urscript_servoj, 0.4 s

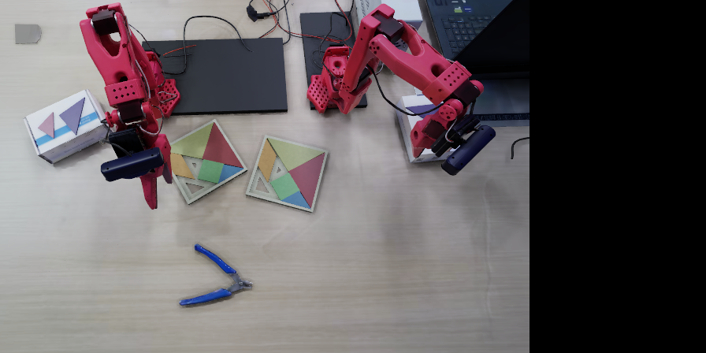R joints -15 -29 54 41 -26, 188 -145 47, 40 10 -91, -90 25 -36, 58. L joints -39 -4 10 78 56, 154 325 79, 7 8 -99, 7 -99 -8, 42. Camera 388 24 622, -34 2 -94, 4 100 1
servoj([-0.2693, -0.5098, 0.9411, 0.7186, -0.4569]) # right
rq_move(126) # right
servoj([-0.6893, -0.0784, 0.1750, 1.3599, 0.9822]) # left
rq_move(161) # left

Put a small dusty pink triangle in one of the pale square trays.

servoj([-0.2693, -0.5084, 0.9429, 0.7185, -0.4593]) # right
rq_move(124) # right
servoj([-0.8927, 0.0270, 0.0829, 1.4073, 0.9601]) # left
rq_move(162) # left
